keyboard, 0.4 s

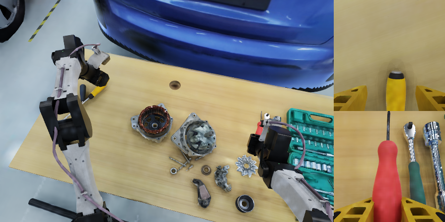R 333 753 293, 20 71 68, 96 -1 -27, 21. L -286 759 576, 19 90 39, 85 5 -53, 49. Camera 824, 0 88 48, 100 0 0

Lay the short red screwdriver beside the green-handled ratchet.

R> a2 f27 x21 L> f23 s1 e1 l1 x1
